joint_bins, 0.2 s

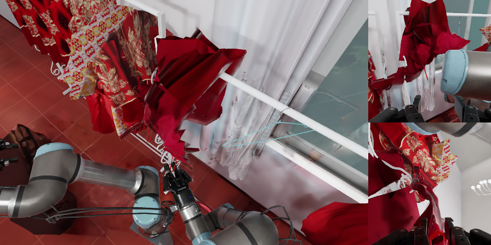R joints 146 -73 144 -261 -92 32, 178 231 1460, 58 79 19, -74 42 53, 30. L joints 36 -133 -15 -189 77 -5, -91 705 1598, 70 -60 -38, -65 -76 0, 54. Camera -127 -2 2360, 48 26 -83, 48 -88 0

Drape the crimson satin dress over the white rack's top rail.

119 136 128 117 139 127 1 128 128 128 128 128 128 158
